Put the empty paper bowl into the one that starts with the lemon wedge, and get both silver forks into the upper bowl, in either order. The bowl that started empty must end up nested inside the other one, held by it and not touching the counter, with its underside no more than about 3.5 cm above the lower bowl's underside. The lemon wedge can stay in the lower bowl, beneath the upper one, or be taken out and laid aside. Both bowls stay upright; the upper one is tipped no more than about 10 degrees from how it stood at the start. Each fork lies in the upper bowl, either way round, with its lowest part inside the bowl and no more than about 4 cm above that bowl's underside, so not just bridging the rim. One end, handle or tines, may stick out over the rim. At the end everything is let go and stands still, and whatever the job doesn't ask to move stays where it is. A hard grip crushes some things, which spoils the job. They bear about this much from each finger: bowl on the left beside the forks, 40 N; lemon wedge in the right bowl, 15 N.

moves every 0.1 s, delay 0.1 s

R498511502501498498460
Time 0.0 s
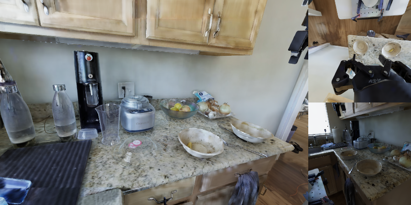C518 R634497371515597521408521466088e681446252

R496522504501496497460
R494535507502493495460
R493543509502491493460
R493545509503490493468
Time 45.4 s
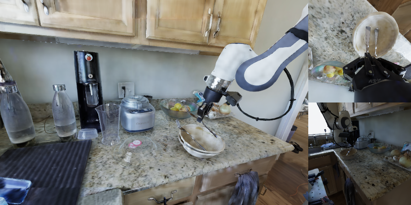C518 R559569389482597517434500425006e647439324

R488518502
R490517504
R491516505
R491513506
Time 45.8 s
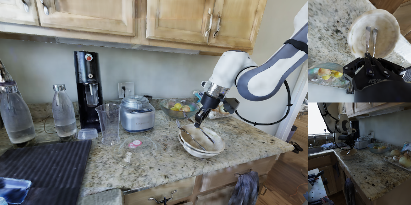C518 R557575387481597517435501424006e645441328

R491509507
R491507508
R491506509
R492504510
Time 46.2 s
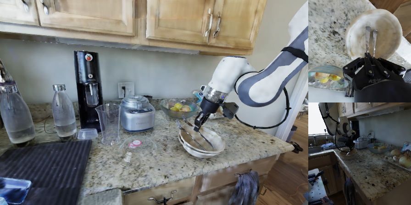C518 R556579385481597517435500424006e643442331

R492503510
R491502510
R491501510
R491501511
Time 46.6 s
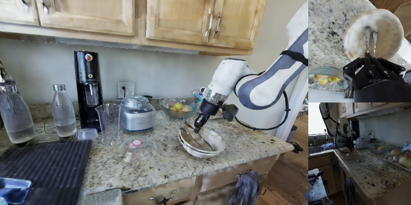C518 R556581385481597517435500424006e642443332

R492500511
R493499511
R493499511
R493499511
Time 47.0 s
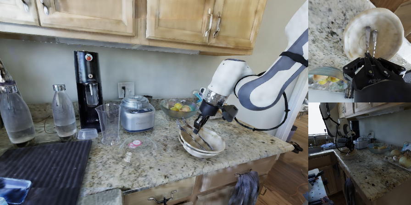C518 R556582385481597517434500424006e642444332

R493499511
R494499510
R495499507
R497499504
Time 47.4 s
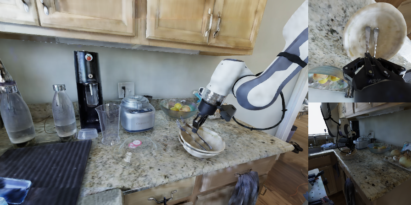C518 R554582387480596518434500425006e642444333

hold
hold
R503499499
R503499499
